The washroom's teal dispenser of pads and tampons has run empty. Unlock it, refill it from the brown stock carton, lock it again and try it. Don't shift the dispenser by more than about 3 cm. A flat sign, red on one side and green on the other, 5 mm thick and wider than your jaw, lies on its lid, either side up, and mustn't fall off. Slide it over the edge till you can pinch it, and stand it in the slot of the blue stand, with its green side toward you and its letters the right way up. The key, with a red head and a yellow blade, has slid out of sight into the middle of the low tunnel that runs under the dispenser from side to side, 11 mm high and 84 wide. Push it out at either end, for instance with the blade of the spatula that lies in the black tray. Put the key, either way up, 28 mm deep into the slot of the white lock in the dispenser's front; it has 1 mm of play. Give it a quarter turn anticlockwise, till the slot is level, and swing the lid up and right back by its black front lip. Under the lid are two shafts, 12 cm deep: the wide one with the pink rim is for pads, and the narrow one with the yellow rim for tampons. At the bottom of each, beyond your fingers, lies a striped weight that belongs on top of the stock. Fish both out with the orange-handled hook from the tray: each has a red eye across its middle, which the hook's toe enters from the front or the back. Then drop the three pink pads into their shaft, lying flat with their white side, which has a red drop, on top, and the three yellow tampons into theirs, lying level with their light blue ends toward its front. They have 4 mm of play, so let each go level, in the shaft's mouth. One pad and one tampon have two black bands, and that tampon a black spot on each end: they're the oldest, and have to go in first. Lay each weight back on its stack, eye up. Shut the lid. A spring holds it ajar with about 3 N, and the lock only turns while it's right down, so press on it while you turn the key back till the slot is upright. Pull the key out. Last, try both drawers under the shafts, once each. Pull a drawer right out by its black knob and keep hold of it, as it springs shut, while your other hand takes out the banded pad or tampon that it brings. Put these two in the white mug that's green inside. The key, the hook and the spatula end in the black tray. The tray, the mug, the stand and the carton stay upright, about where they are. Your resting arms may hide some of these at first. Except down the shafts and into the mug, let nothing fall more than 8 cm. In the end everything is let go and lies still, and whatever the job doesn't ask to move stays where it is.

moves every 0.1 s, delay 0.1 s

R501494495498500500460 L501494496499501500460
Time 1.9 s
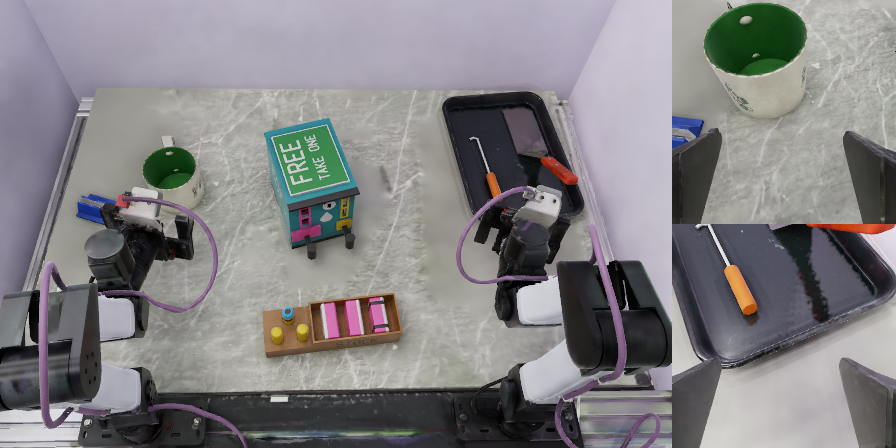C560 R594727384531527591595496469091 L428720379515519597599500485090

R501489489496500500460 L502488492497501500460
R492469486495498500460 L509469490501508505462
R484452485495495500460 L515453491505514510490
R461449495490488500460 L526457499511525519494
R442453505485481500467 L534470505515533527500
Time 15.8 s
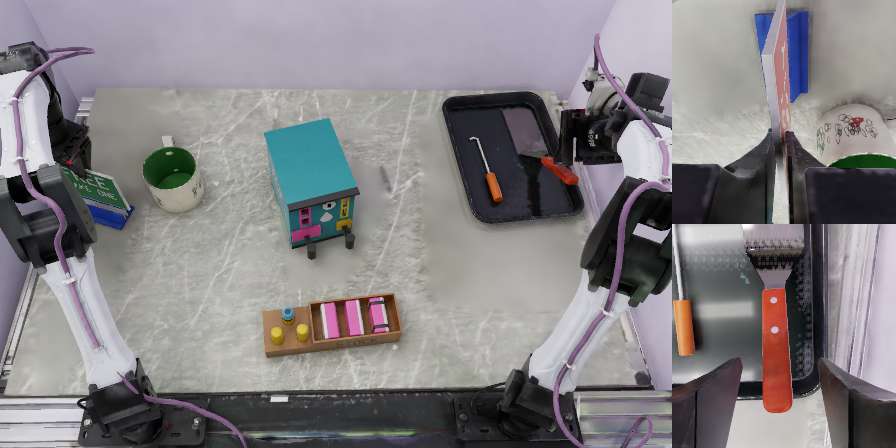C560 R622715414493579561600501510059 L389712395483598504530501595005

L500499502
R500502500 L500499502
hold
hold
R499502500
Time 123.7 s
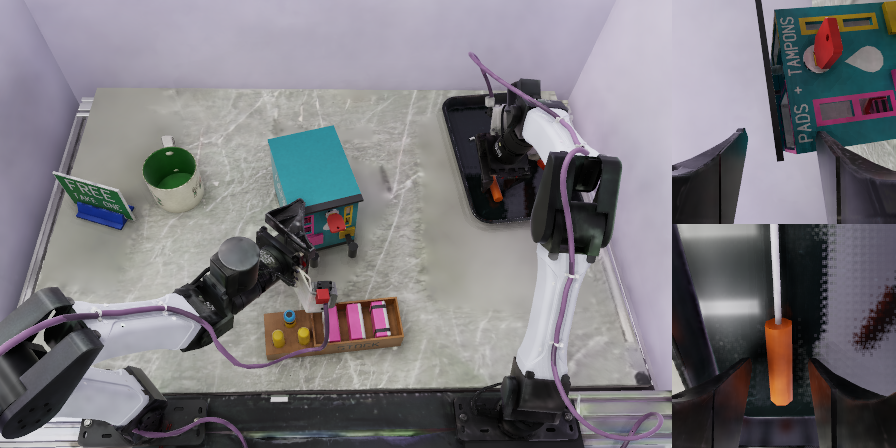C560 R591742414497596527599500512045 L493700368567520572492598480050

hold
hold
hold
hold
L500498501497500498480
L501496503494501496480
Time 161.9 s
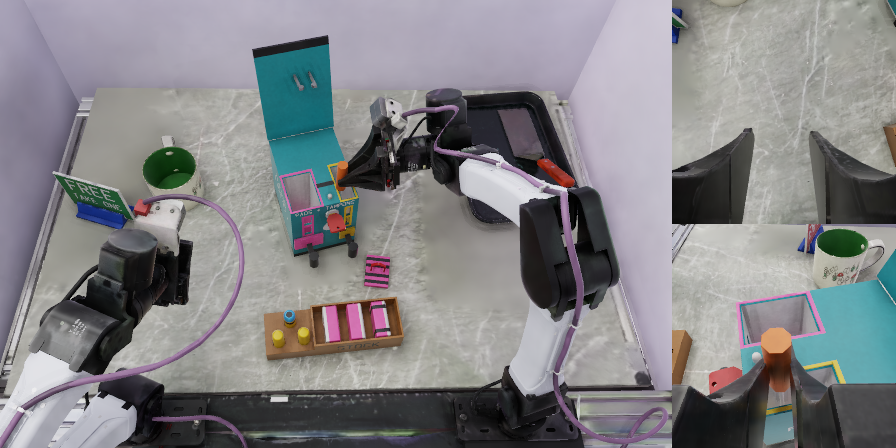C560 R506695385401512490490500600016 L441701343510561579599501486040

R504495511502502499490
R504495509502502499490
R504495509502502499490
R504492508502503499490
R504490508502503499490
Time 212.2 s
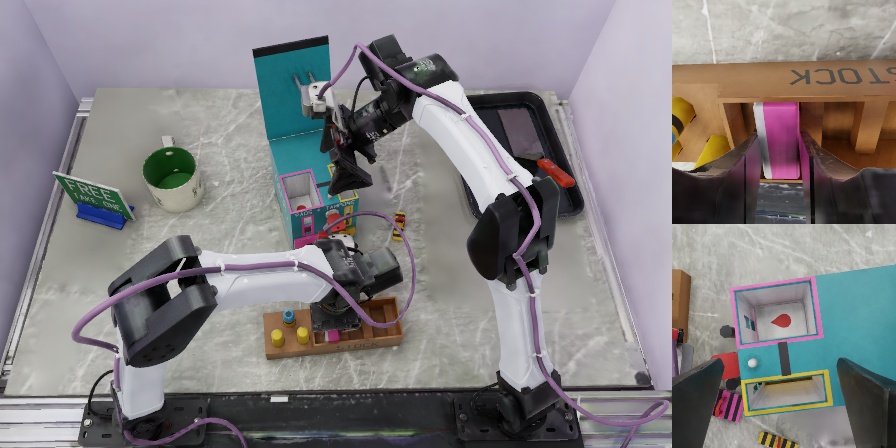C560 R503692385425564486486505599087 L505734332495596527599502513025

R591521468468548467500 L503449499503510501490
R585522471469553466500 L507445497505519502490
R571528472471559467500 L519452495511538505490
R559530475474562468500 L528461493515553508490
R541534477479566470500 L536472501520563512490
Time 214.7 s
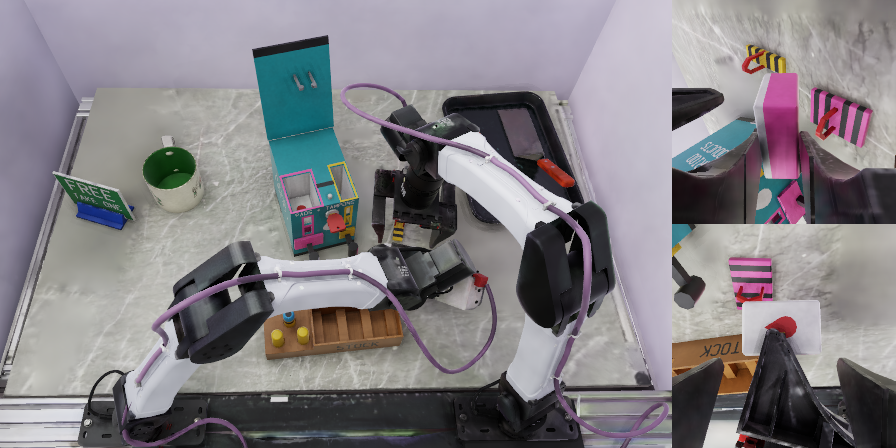C560 R538714365497600509600504493087 L538723362528573562492566425025

hold
hold
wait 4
R500503503501500500500
R500507506503501501500
R500515507503501501500
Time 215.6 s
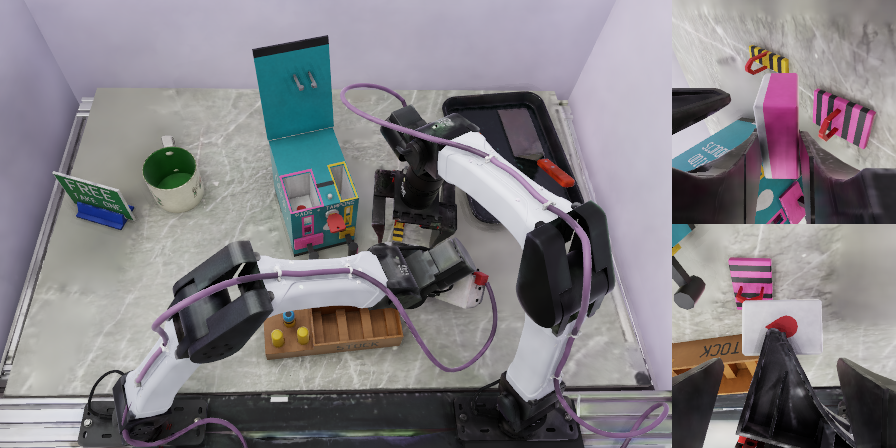C560 R538715365497600509600504493087 L538722362528573562493566426025

R501522507503500501500
R500522507
R499520507503500500500
R499514507
R500509506502500500500
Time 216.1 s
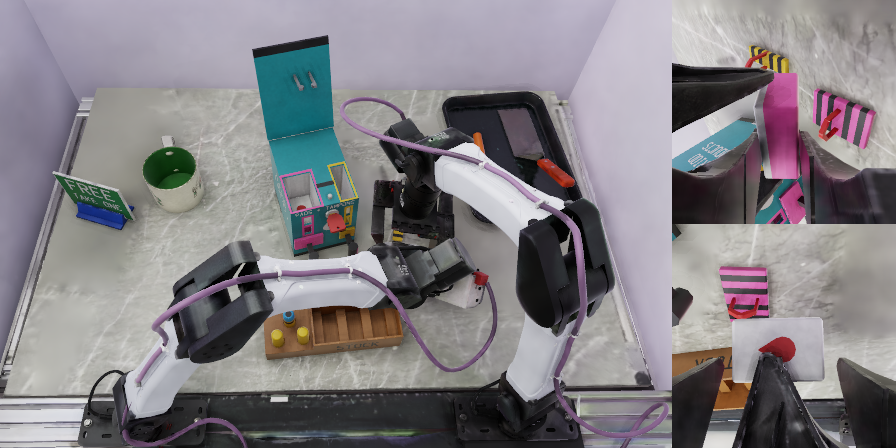C560 R538722365497600509600504493087 L538722362528573562493566426025

R500505505
R500503504
R500502504
R501502503
R501502503
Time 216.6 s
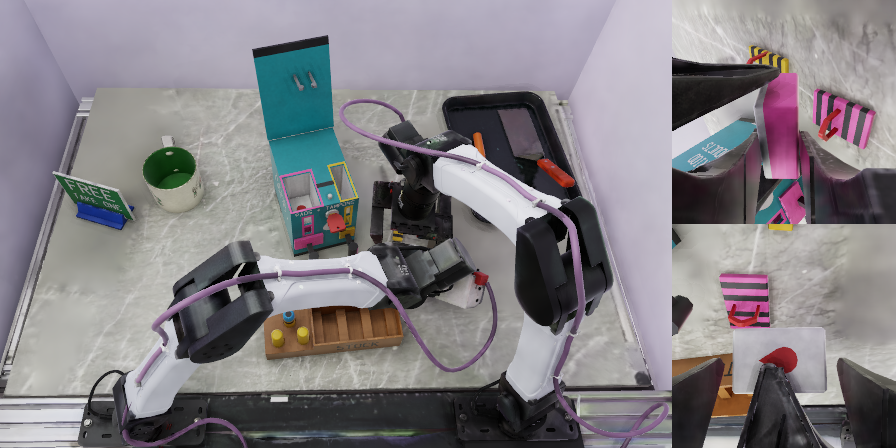C560 R538723365497599510600504493087 L538722362528573562492566425026

R501502503
R501502503
R501502502
R501501502
hold
hold
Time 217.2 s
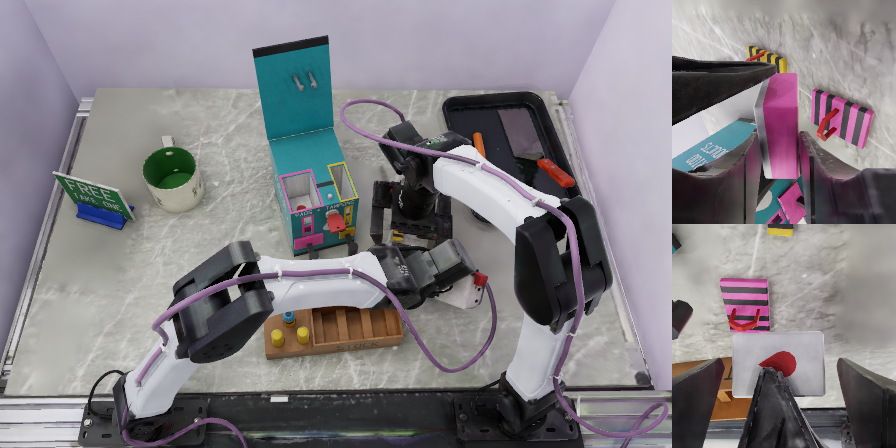C560 R538724366497599511600504493087 L538723362528573562492566425026

hold
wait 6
R500499500500500500460
R500499500500500500460
R500499500500500500460
R500499500500500500460
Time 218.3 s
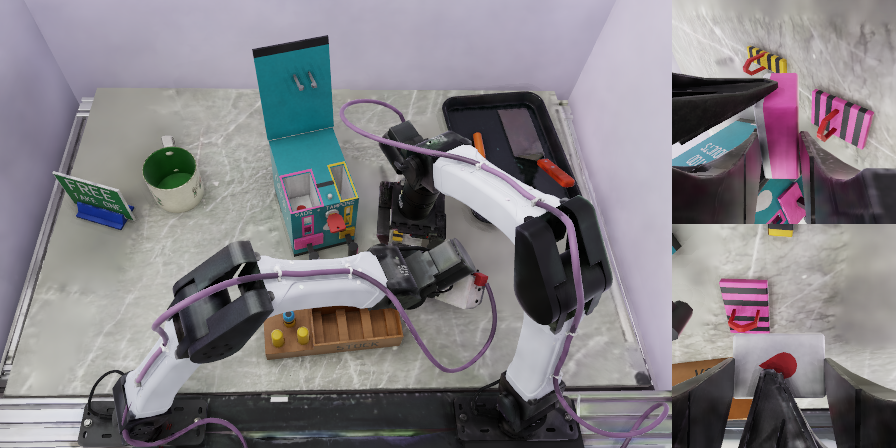C560 R538724366497599511600504493065 L538723362529573562492566425026

R500499500500500500460
R500499500500500500460
L500499500500499500524
L500499500500499500524
L498496497500499500523
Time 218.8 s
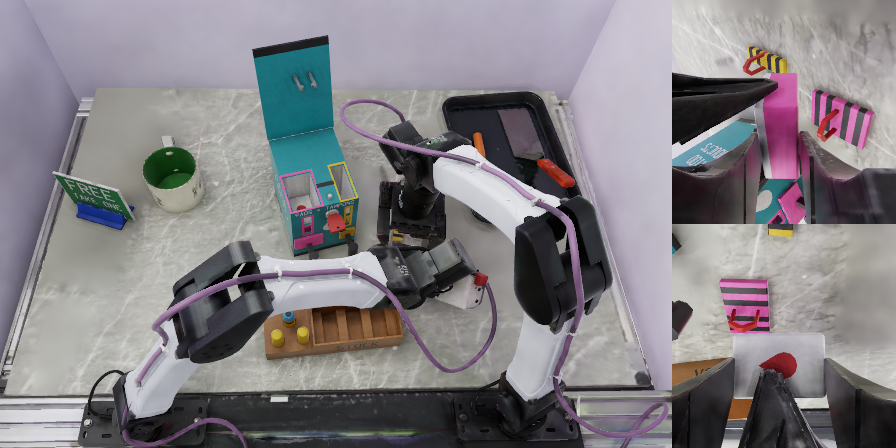C560 R538724366497599511600504493065 L538723362528573562492566425036

L497492494
R500498499 L494480485
R501497499 L489469477
R501485496499500500490 L490466476
R501473493498499499490 L493469477
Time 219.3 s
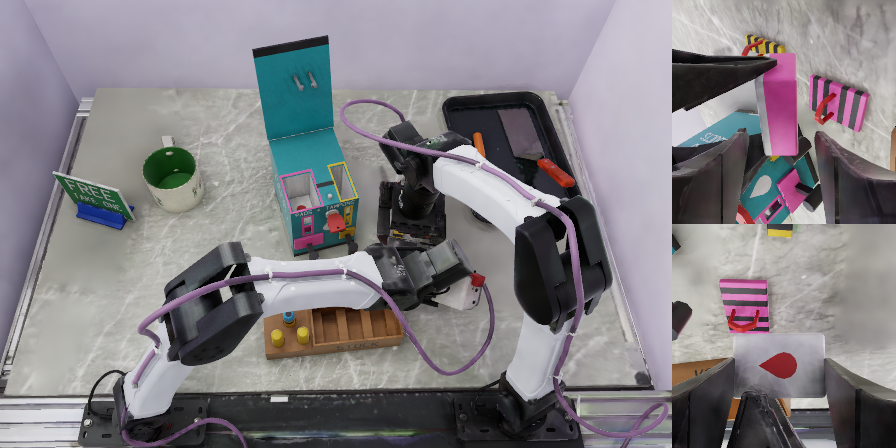C560 R538724366497599510600504493065 L535718359528574561493565424048

R498456493498494503490 L495484487
R496444492498489506490 L495497494
R490440494497476512490 L497501498
R485438495497465518490
R479442496497455522490 L500503499
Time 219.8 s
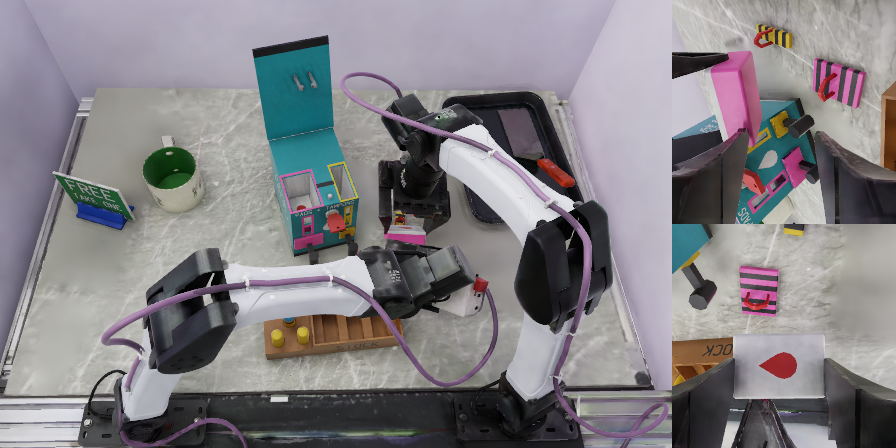C560 R537708369492599513600508504065 L534711354529573562494566425049

R474452497498449523490 L500506498
R470467500500446523490 L488505494496498502486
R466473501503445524490 L477504490492496503486
R460476502507446526490 L452501480485492505489
R454476502510446528490 L433493470479489506500
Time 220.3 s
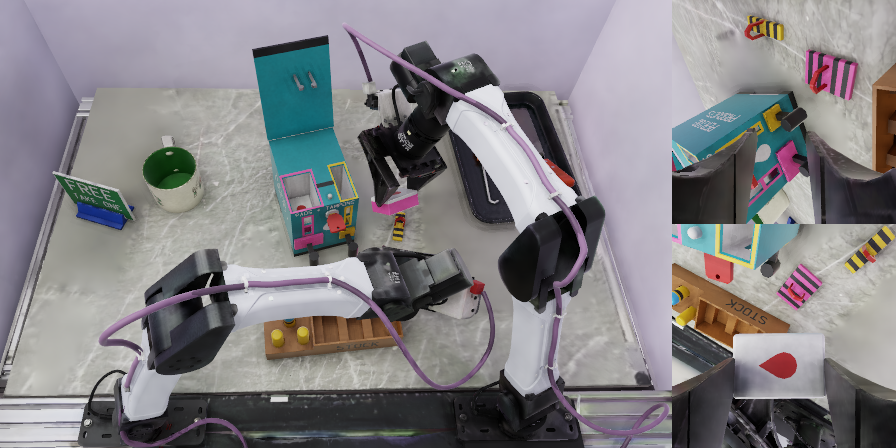C560 R528692375464593505578527556065 L531713352525576560493563423035

R448480503514448530490 L418487464474483506500
R443484504516449531490 L412486461470478507500
R437489503519450533490 L411498457463470512500
R431489504523450535490 L412510453457464517500
R427493503525453535490 L428523457453456522500
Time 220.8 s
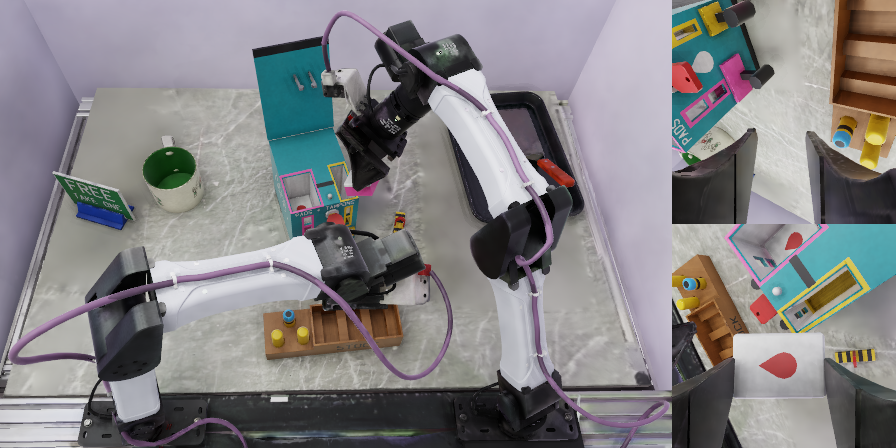C560 R513688381440579493526528592065 L503708342508592539511538408035

R424494506528455537490 L447526462452451524500
R434500506524464532490 L472529474460456523500
R445506504520471527490 L484530480467464521500
R463512500511482518490 L491515483478478515500
R476516496505488512490 L495502487487488508500
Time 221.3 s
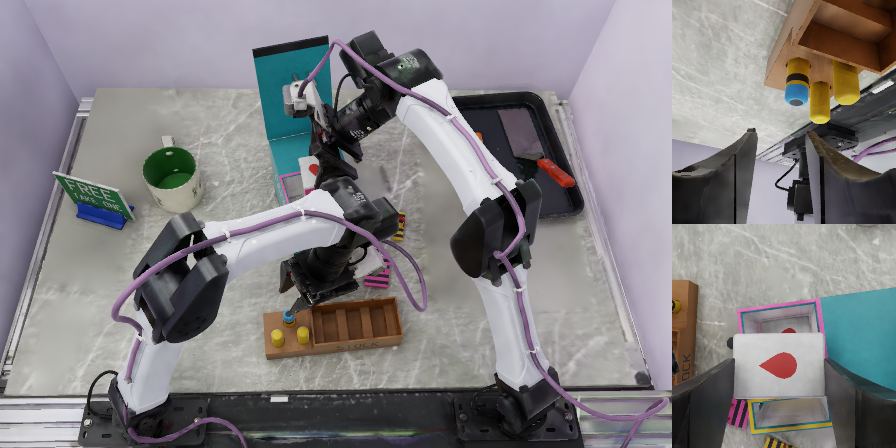C560 R494692384425564482480504598065 L488720337476597492554506416035

R484508493501492510490 L497495488492494504500
R487500491500494509490 L496494491494497503500
R487492491500495509490 L496496492495498502500
R490492492500496507490 L497496493495499502500
R490492492500497506490 L497497494495499502500
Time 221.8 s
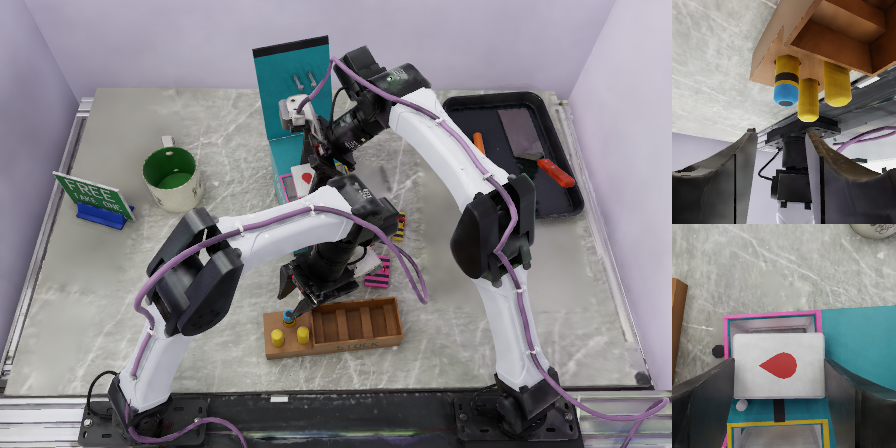C560 R492698384424561479474501597065 L488720335474595485559504420035

R491492492500497506490 L497497495496499502500
R491492492500497506490 L498499497497500502500
R491492492500497506490 L498501498
R492492492499497505490 L499502499
R493492492499497504490 L500502500
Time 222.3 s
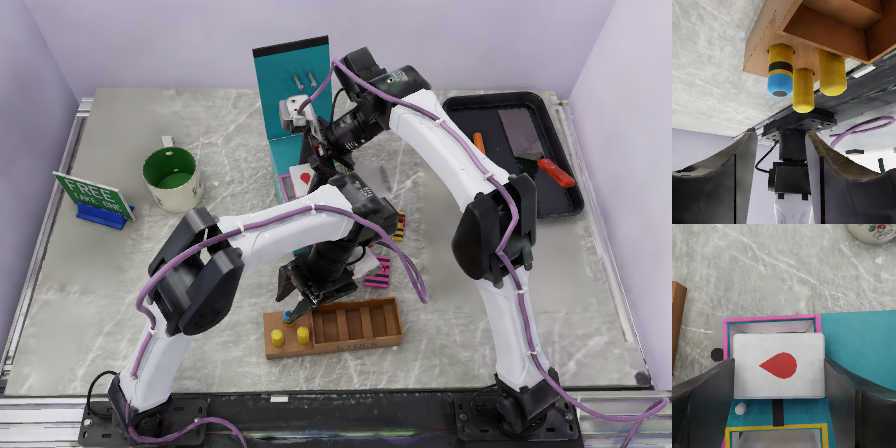C560 R491698384422559479474500596065 L487719334472594481560502420035

R495492493499498503490
R497493495
R500494498
R502494500
R502494501
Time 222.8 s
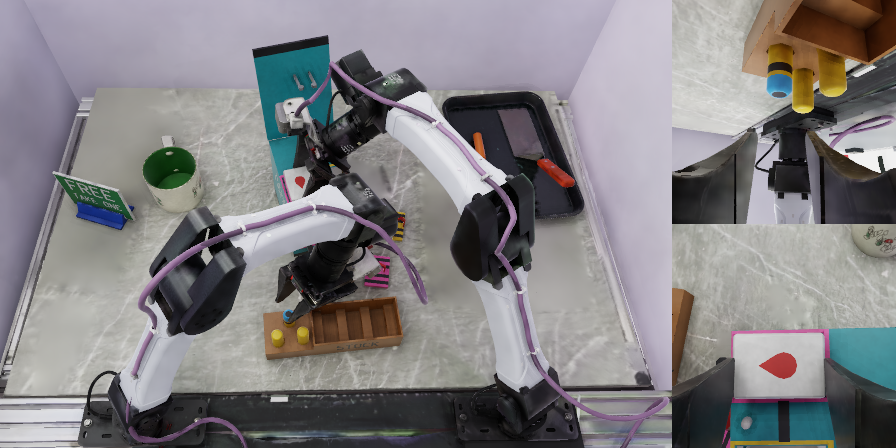C560 R489697382422557476471501596065 L487719334472594481560502420035

R502494501
R502496501
R502498502
R501500502
R501502501
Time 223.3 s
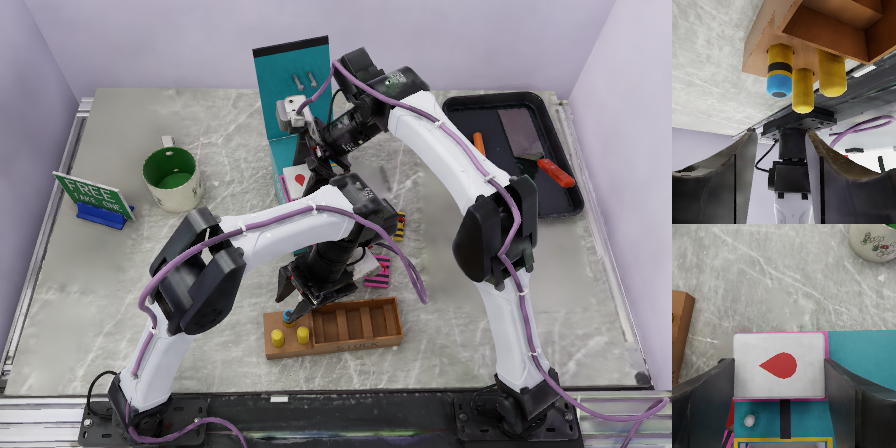C560 R489695381421557476471500596065 L487719334472594481560502420035

R500503501
R500503501
R500502501
R500502501
R500502501
R500502501
R500502500
R500502502 L501504502500500499500
R501503503499500501490 L503507503501500498500
R502504503 L503514503
R503505503 L502519503
R503505503 L499523501
R502505502 L498525500
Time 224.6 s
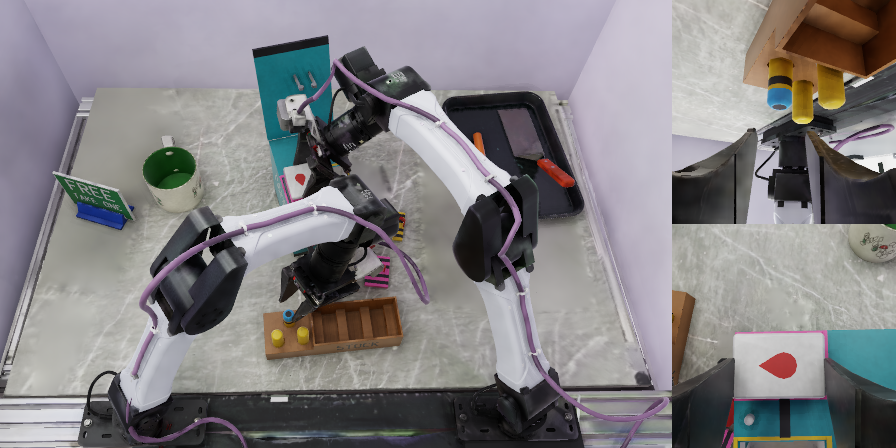C560 R489695382421556476471500596065 L489722335474595482560501420035

R501506502 L497524500499499501500
R500507502 L498522500
R500509502500499501490 L497517499
R500513502 L496513498
R500516502 L496508498
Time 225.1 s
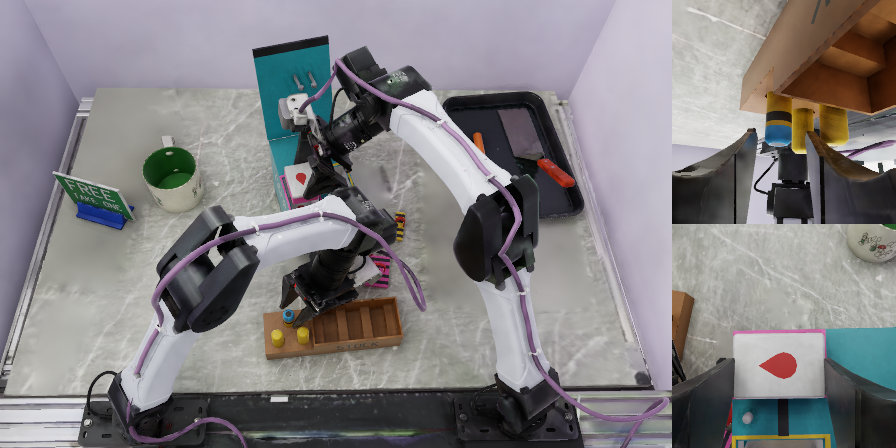C560 R489696382420556476471500596065 L489729335473595482560501420035

R500514502 L496506499
R500508502 L496504499
R501505501 L496503499
L495503498
R501498502 L495502498
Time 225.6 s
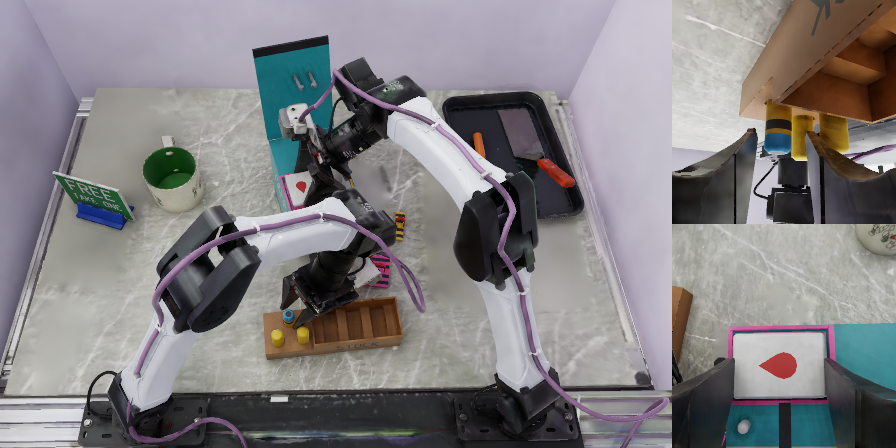C560 R489701382421555475471502596065 L489730335474595482560501420035

R501498502 L496502498
R501498502
R501498502
R501498502
R501498502
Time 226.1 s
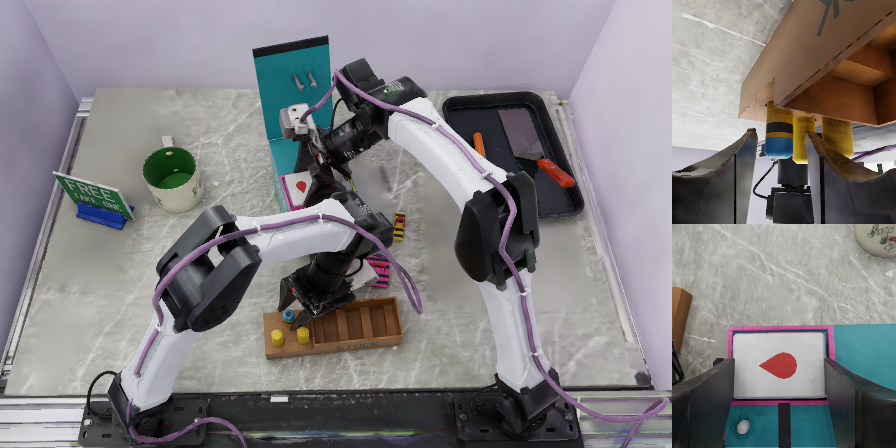C560 R489701382420555475471501596065 L487731334473594481560501420035

R501498502
R501498501
R501499501
hold
hold
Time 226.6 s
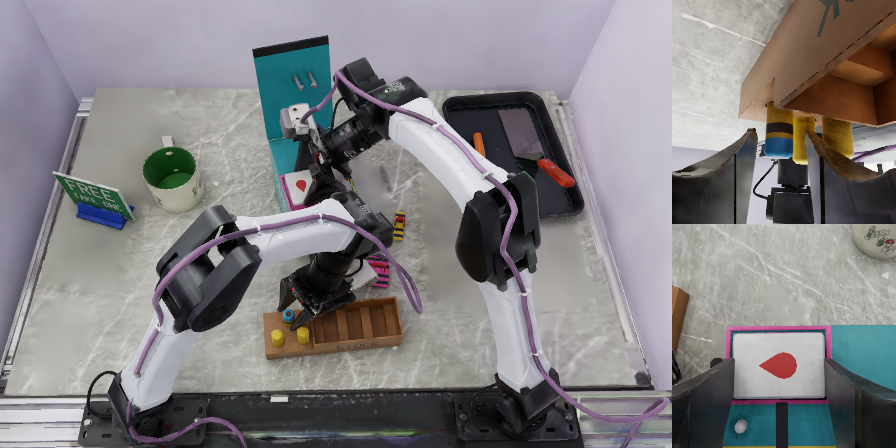C560 R489700382420555476470499596065 L487731334473594481560501420035

hold
hold
hold
R501500499498501499514
R501500499498501499514
R501500499498500499513 L500499500500500500465
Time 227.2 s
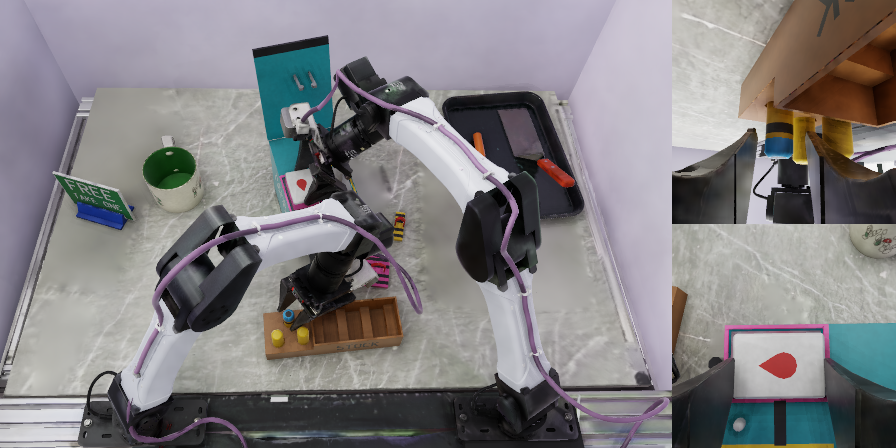C560 R489700383420555476471499596071 L487731334473594481560501420035

L500498500500500500465
R503496499 L500498500500500500478
R504491499 L500498500500500500482
R509481502 L500497500500500500482
R513474503 L499495500499500500482
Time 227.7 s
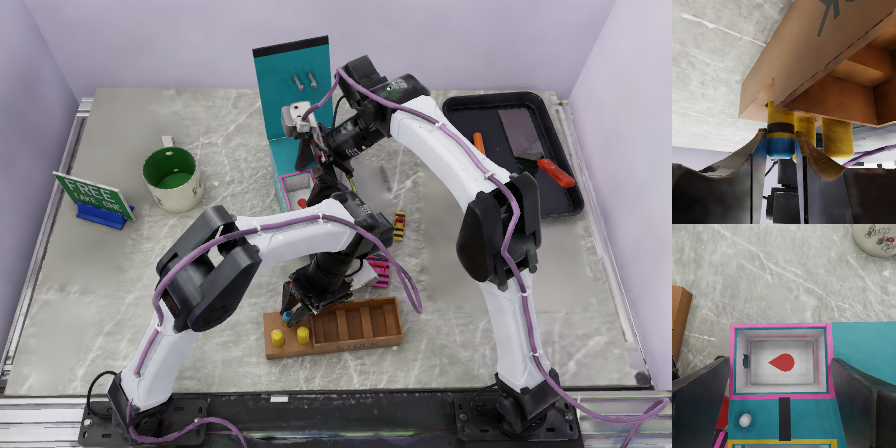C560 R490699382420555476471500596078 L487731334473594481560501420019

R511476504 L499488499
R508487503 L499480499
R504506499495499498500 L499470499
R500518497493499497500 L499461498499500501490
R499522498493499498500 L496452499502500502490
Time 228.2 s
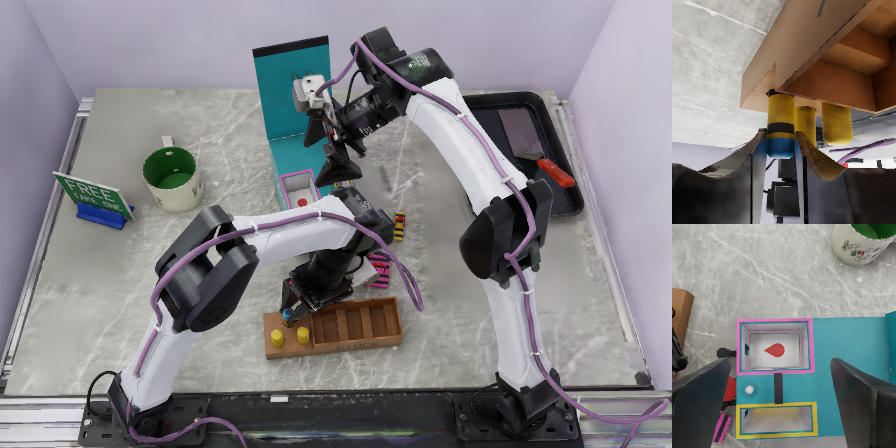C560 R494686384419555480472494596078 L488727334473594481560501420019

R498522500494499498500 L493446500505499503490
R499521503496500498500 L484441503521494504490
R499519506497501499500 L476437506536488505490
R516515509499509498462 L474436511552480502490
R533508513501517497462 L477439515563475499490
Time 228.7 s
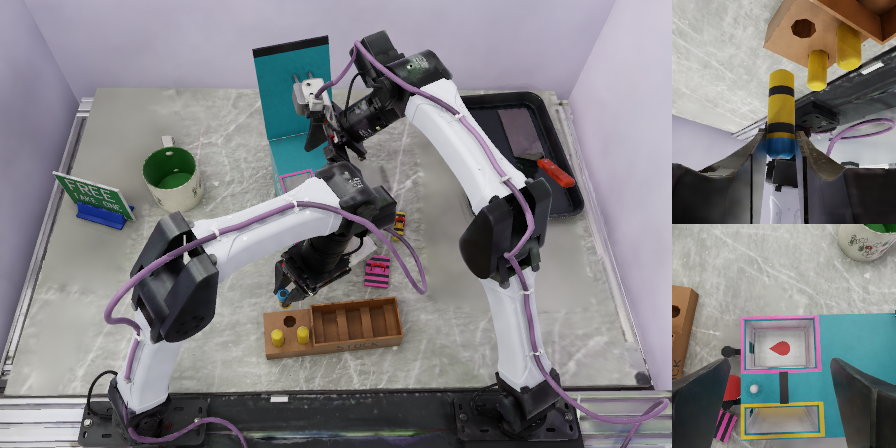C560 R495688383420555478473498596073 L485708336475597498565515426019

R559497511502528496472 L493450529567469492490
R575476512507535497500 L509460544569466485490
R582472511509539499500 L531469562568465477490
R584480511508540499500 L545474572567465472490
R582498512505541499500 L556477579563468468490
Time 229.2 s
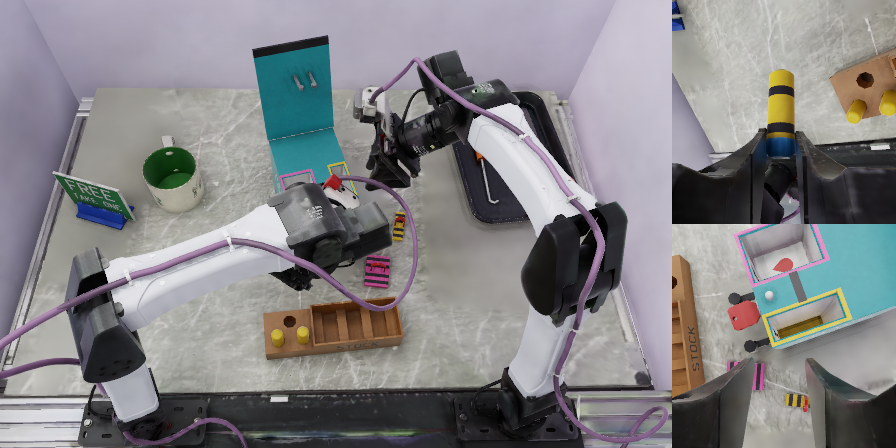C560 R521689382421561505508502600040 L483690343477580556586544474019

R582512513503541498500 L563481583559470467490
R581520514503541499500 L568488582552474468490
R581521514504540499500 L569489581547476469490
R574521512505536500500 L556496571537482474490
R567521510505532500500 L543502561529486479490
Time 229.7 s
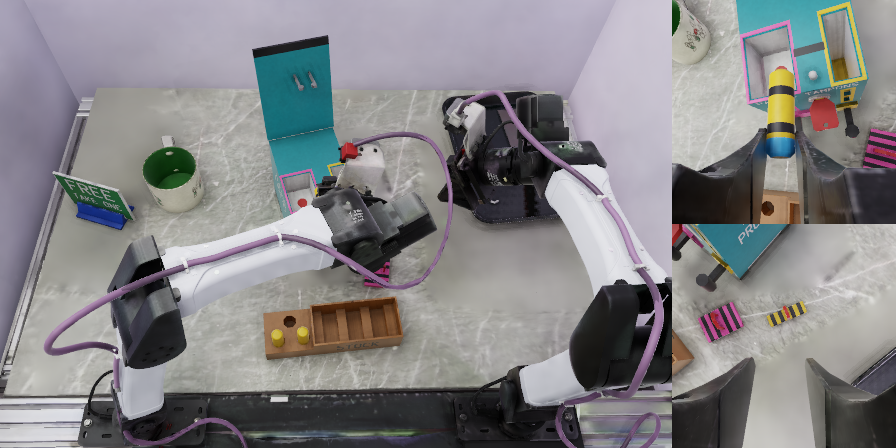C560 R555695381435563542556502583040 L504689367476547585597516519019

R545516509504522500500 L524511547520491487490
R527510508503514500500 L514517538514494493490
R511502510504507500500 L505521529509495499490
R504499509504504500500 L501521522506496502490
R502499507504502500500 L501514515505497503490
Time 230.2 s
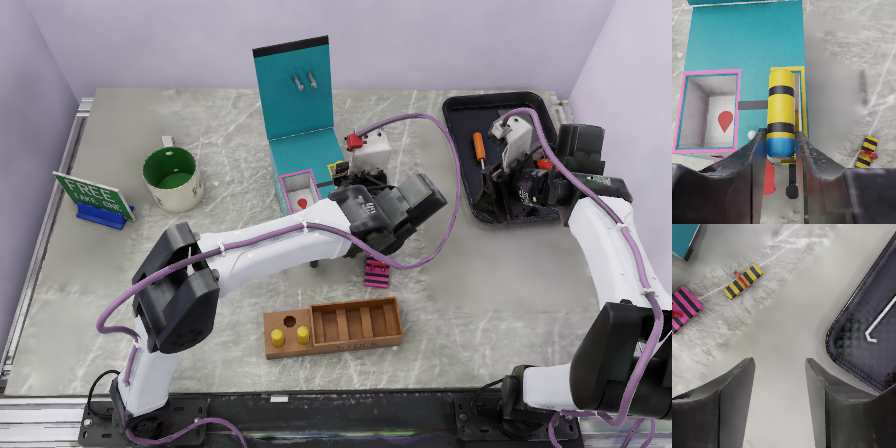C560 R569701380447563556574502568040 L510694381475537589596499528019

R501498507504502499500 L501509510505497503490
R501499507503501499500 L502505508505498503490
R501499507503501499500 L502505507504497503490
R501499506 L501505507504497503490
R501500504 L501505506504497503490
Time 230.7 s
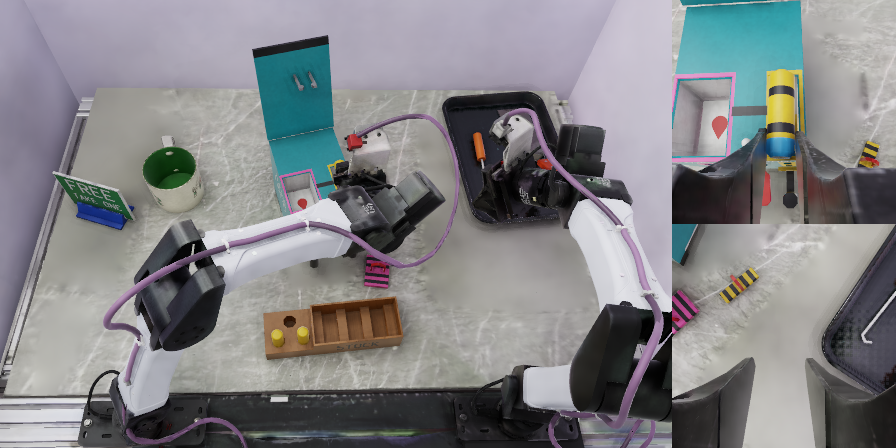C560 R570701381447562558575500567040 L510696383474537589596499528019

R501501502 L501503506504498502490
L501499505504498501490
L500496503503499500490
L499497501
hold
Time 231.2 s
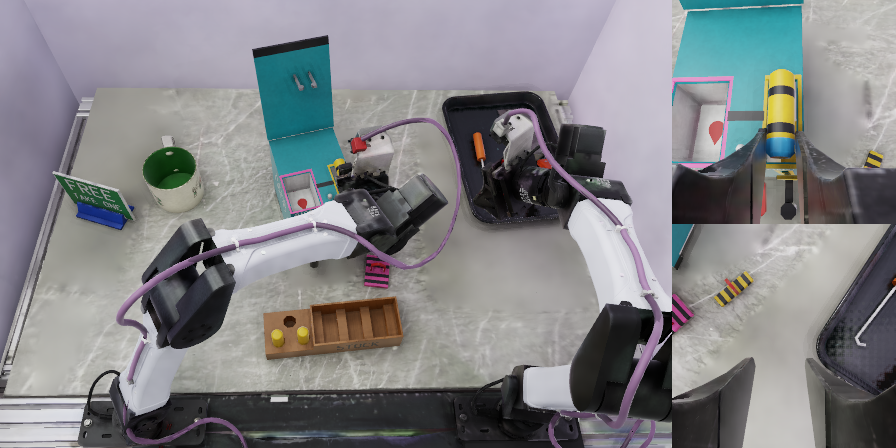C560 R570700382448561560575499566040 L511697384471533590595500530019

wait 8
L500503500
L500505500498500499490
L499506500
L499507501
L499507501
L500506500
L502505500
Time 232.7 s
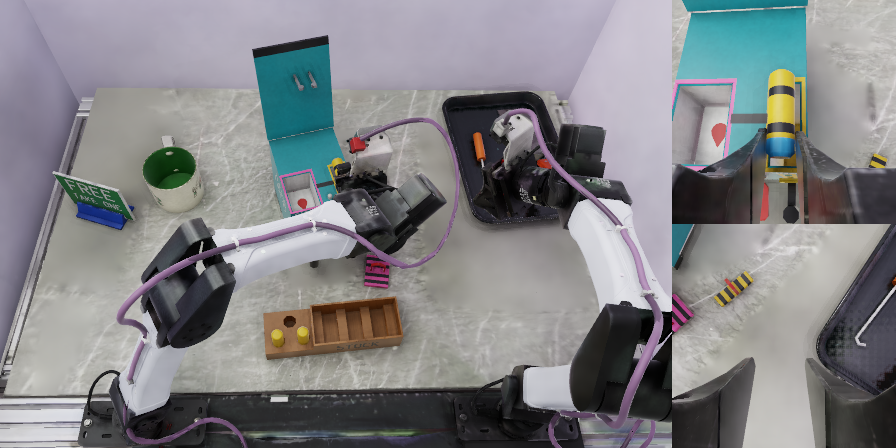C560 R570700382448561560575499566040 L510698385470532590595501531019

L503504500
L503505500
L503507500
L502507500
L502506500
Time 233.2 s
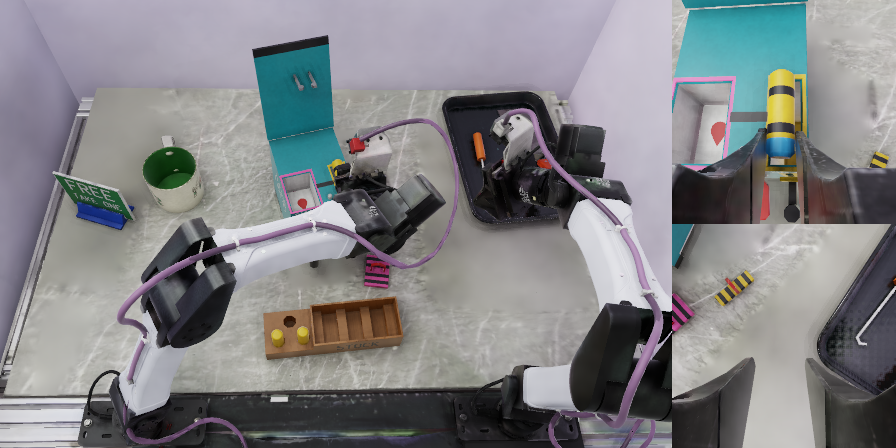C560 R570701382448562559575499566040 L510699384471533590595501531019

L502504501
L502503501
L502502501
L502502501
L502502501
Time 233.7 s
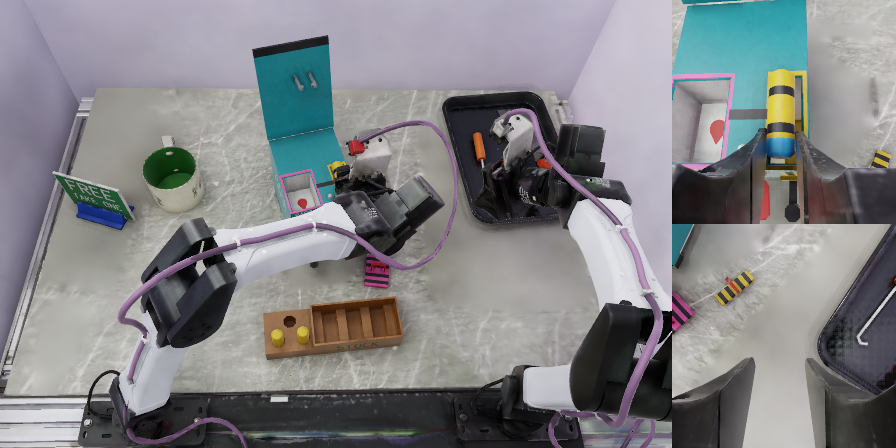C560 R570701382448562559575500566040 L510700384471534590595501530019

L502502501
L501502500
hold
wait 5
L500501499499500501514
L500501499499500501511
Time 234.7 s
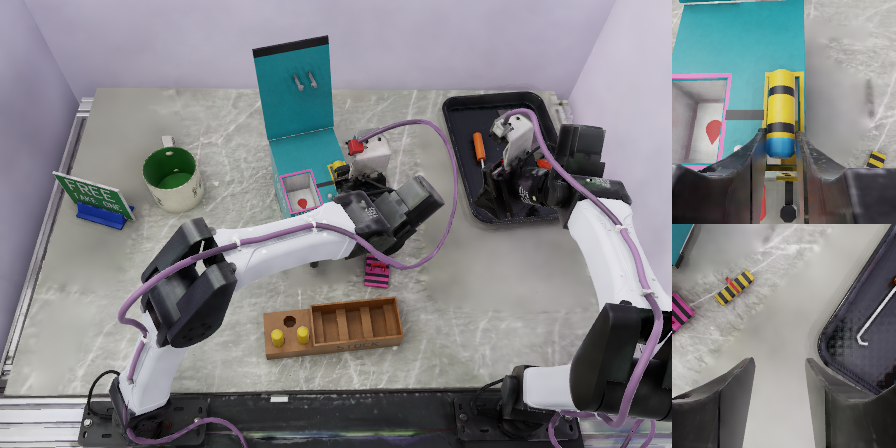C560 R570701382448562559575500566040 L510700385471534590595499531019

L500501499499500501510
hold
L500498496
L501495493
L503488480494503502505
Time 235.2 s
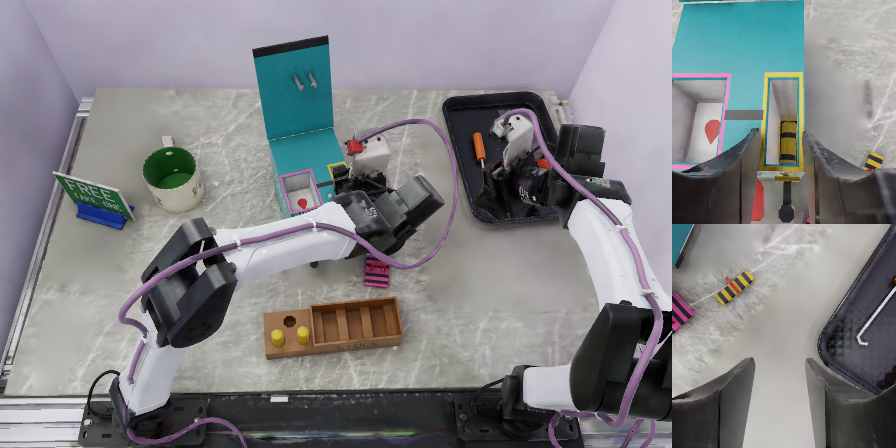C560 R570701382448562559575500566040 L510699385471534590595499531030

L504481468490506501505
L501483445480514501500
L496487425471520501500
L485493411464525501500
L477496405460527500500
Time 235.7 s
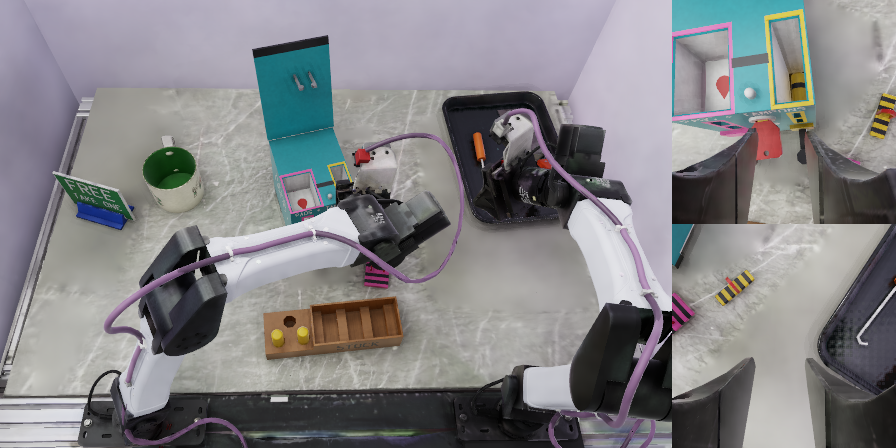C560 R570701382448562559575500566040 L511700370480551583598509518034

L474509407457530499500
L476522410456532499500
L477536419457533499500
L480542427459533497500
L482537446468527496500
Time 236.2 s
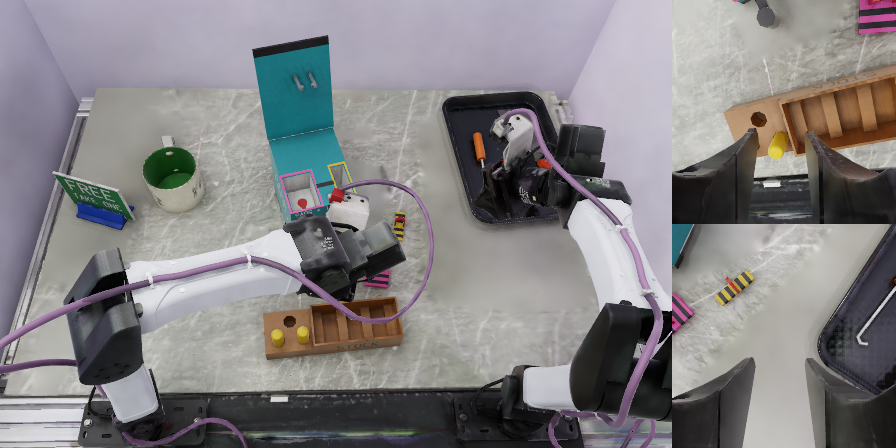C560 R570701382448562559575500566040 L500709338499587549598510484034

L487529464477521495500
L496511484488514493500
L503499495496510493500
L508490501501507492500
L508488503503505493500
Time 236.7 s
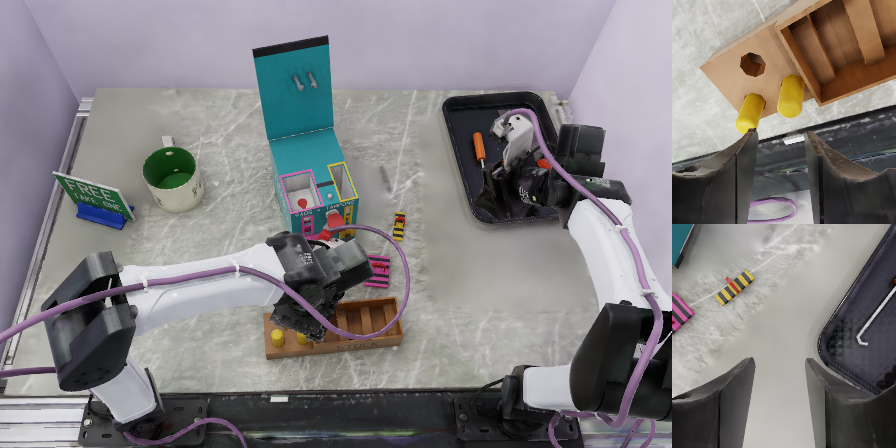C560 R570701382448562559575500566040 L492721326503597522594505466034

L506489503503504494500
L505489503503504494500
L505489503503504494500
L505490503502503495500
L503494502502502497500
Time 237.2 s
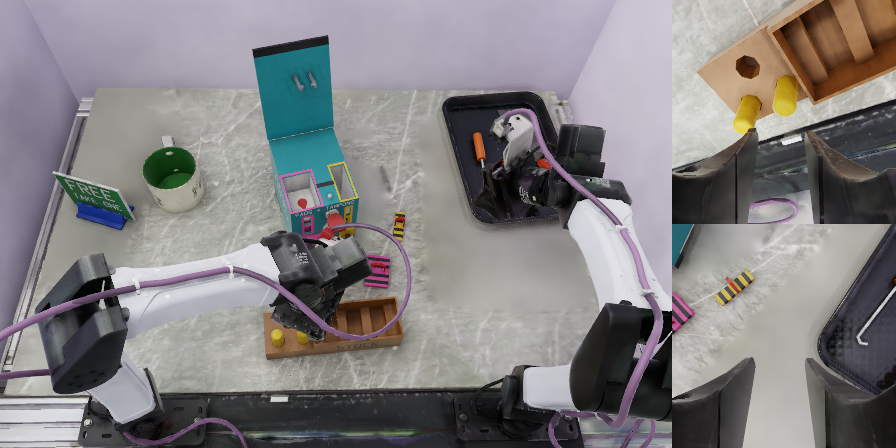C560 R570701382448562559575500566040 L493719326507597524593502463034

L502499501
hold
hold
hold
hold
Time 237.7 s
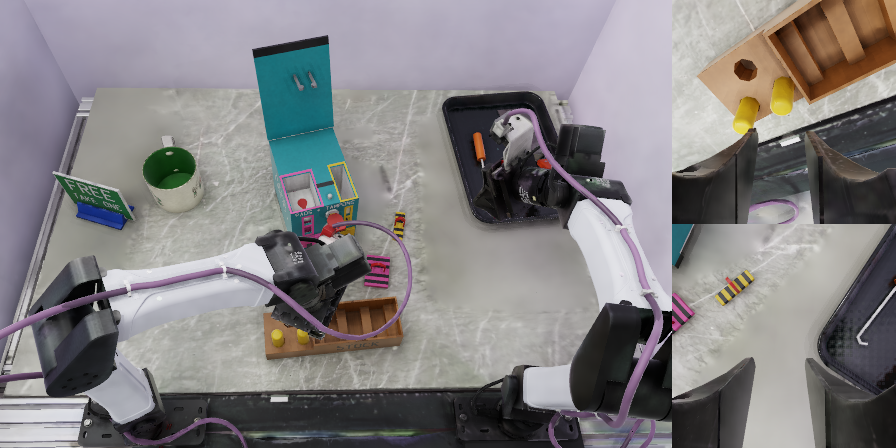C560 R570701382448562559575500566040 L494718327510596525592500462034

L501504501
L502506501500500499500
L502513500
L500520498500501499500
L499523497
L500523498
L503520499
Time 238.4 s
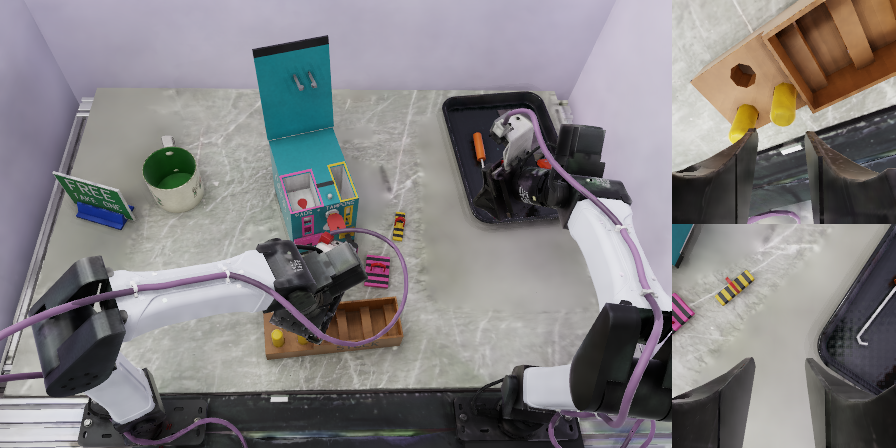C560 R570701382448562559575500566040 L493724326510596525592500462034

L504519500
L503518499500501500500
L502518499
L501514498
L499512498499500502500
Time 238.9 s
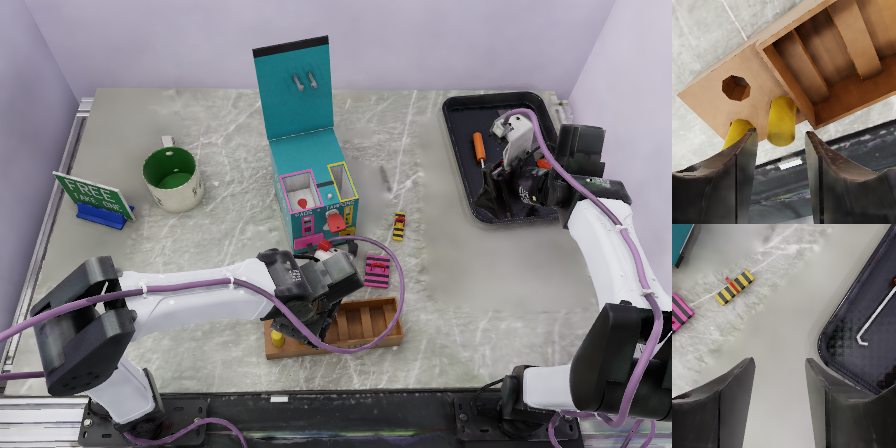C560 R570701382448562559575500566040 L493729326511596525592499462034

L499508498
L499507499
L499506498
L498507498
L498506498
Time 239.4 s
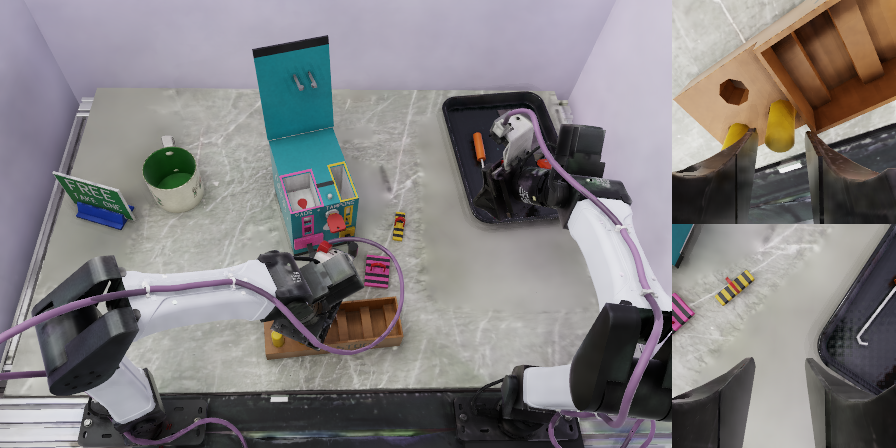C560 R570701382448562559575500566040 L493730326512596525592499462034

L498506499
L499504499
hold
hold
hold
